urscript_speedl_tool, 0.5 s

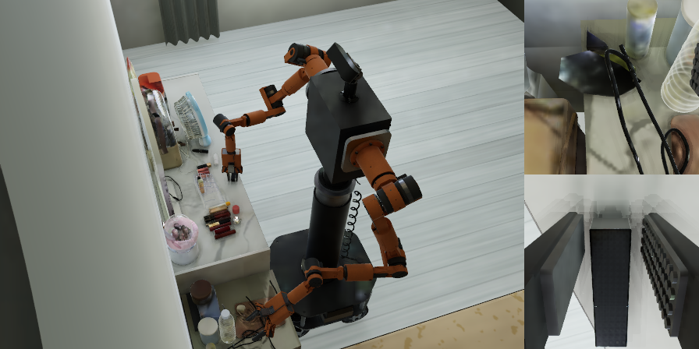R -137 1815 1554, 0 100 5, -100 0 4, 29. L -42 1776 788, -69 68 -24, -30 3 95, 72. Base. Camera 1839, 0 76 66, 100 0 0

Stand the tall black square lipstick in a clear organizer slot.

speedl(in_tool([0.000, -0.001, 0.010, 0.00, 0.00, 0.00]), a=5) # right
rq_move(216) # right
speedl(in_tool([0.000, 0.000, 0.000, 0.00, 0.00, 0.00]), a=5) # left
rq_move(2) # left
set_base([0.000, 0.000, 0.000])
